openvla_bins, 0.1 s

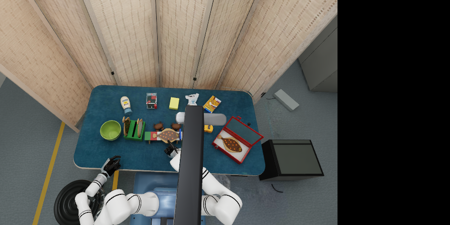R -5 201 1275, -26 -86 43, -1 45 89, 5, tips -29 90 130, -33 110 128, -30 80 72, -46 84 67, -64 89 60. L -314 293 1146, 60 -78 -15, -11 -27 96, 19, tips 33 83 132, 39 118 131, 32 81 71, 49 85 65, 66 90 57. Camera 1297, 2 -45 -89

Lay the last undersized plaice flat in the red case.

126 124 120 127 128 128 0 128 128 128 128 128 128 128 128 128 128 128 128 128 128 128 128 128 128 128 128 128 69 128 128 128 128 128 128 128 128 128 128 128 128 128 128 128
